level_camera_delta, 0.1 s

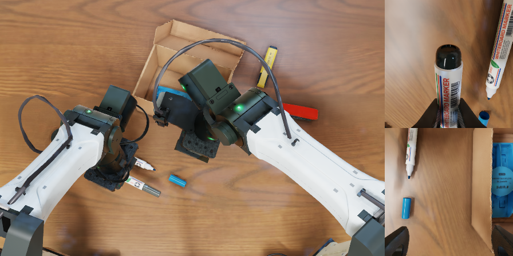R 14 761 252, -35 92 18, 32 -7 95, 67. L -128 844 181, 8 99 -10, 43 5 90, 14. Camera 914, 3 95 32, 100 -3 0

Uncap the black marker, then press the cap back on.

R504502473503506507501 L507492500502499496486
